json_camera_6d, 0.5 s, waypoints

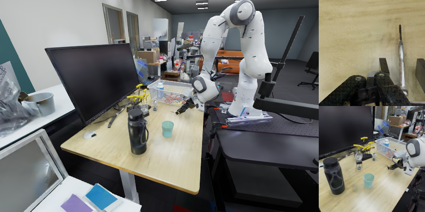R 147 46 1004, -63 49 60, 44 -42 80, 35. Camera 531, 0 -88 -47
{"arm": {"position": [0.147, 0.046, 1.004], "rotation": [-0.638, -0.768, -0.053, 0.436, -0.417, 0.797], "gripper": 0.035}}

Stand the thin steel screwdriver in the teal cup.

{"arm": {"position": [0.151, 0.050, 1.007], "rotation": [-0.632, -0.773, -0.053, 0.443, -0.416, 0.794], "gripper": 0.000}}
